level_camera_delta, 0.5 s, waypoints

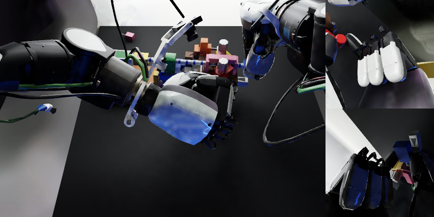R 151 370 348, -48 87 10, -12 5 -99, 20, tips 40 94 67, 43 48 72, 23 74 4, 38 72 -10, 49 71 -26. L 85 372 293, 44 70 56, 68 15 -72, 13, tips 34 -91 72, 34 -51 73, 17 -76 7, 31 -76 -4, 42 -80 -24. Camera 463, -2 83 56, 100 3 0

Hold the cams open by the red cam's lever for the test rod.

R500500500500500500480t500500500m500500500 L500500500500500500513t500497501i500502501m500500500
